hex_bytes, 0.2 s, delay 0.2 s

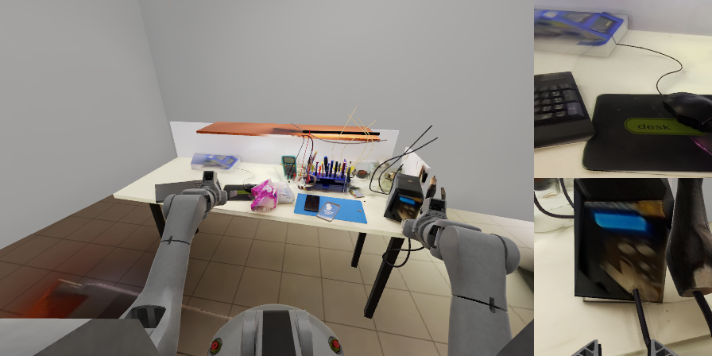R 521 485 554, 39 53 75, 89 0 -46, 28. L -211 458 750, -2 45 89, 100 1 2, 119. Base. Camera 587, 0 46 89, 100 1 0

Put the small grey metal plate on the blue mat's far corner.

800800800800800800C3E80080080080080080002786C840827
